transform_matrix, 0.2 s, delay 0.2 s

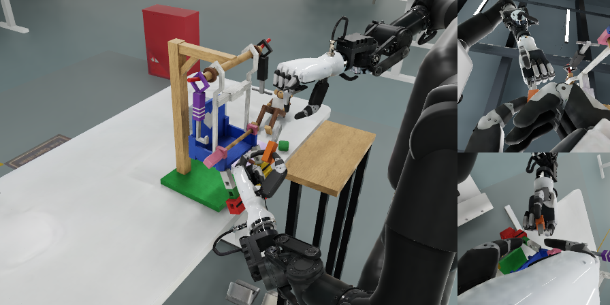R 311 -5 268, 2 68 -74, 39 67 63, 28, tips -3 105 203, -6 156 209, -16 119 142, -33 121 143, -50 129 144. L 320 65 204, -1 -74 68, 99 -11 -10, 15, tips 40 114 197, 44 153 200, 41 120 137, 59 124 134, 77 131 132. Camera -9 727 686, 46 -70 -55, -83 -55 1
right matrix: -0.921 0.389 0.017 0.311 0.297 0.674 0.676 -0.005 0.252 0.627 -0.737 0.268; gripper: 0.028; thumb: -0.003 0.105 0.203; index: -0.006 0.156 0.209; middle: -0.016 0.119 0.142; ring: -0.033 0.121 0.143; little: -0.050 0.129 0.144
left matrix: -0.144 0.990 -0.011 0.320 -0.668 -0.105 -0.737 0.065 -0.730 -0.099 0.676 0.204; gripper: 0.015; thumb: 0.040 0.114 0.197; index: 0.044 0.153 0.200; middle: 0.041 0.120 0.137; ring: 0.059 0.124 0.134; little: 0.077 0.131 0.132

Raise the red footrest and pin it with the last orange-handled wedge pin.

right matrix: -0.662 0.742 -0.107 0.306 0.465 0.518 0.718 -0.052 0.588 0.426 -0.688 0.242; gripper: 0.041; thumb: -0.003 0.104 0.203; index: -0.006 0.158 0.209; ring: -0.033 0.122 0.143
left matrix: -0.228 0.973 -0.021 0.338 -0.436 -0.122 -0.892 0.107 -0.870 -0.194 0.453 0.152; gripper: 0.000
